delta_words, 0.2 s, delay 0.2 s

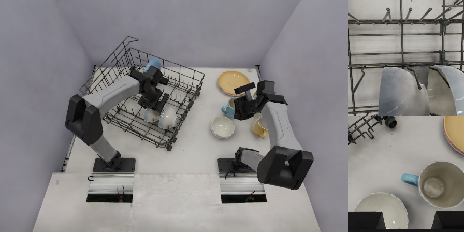R 313 730 403, -31 84 44, 89 9 45, 18. L -108 731 436, 19 96 19, 88 -8 -47, 74. Camera 855, 0 87 49, 100 0 0

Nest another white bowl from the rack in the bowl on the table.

R tipaway 0 open 1 L right 4 down 9 away 2 tipaway 0 close 1
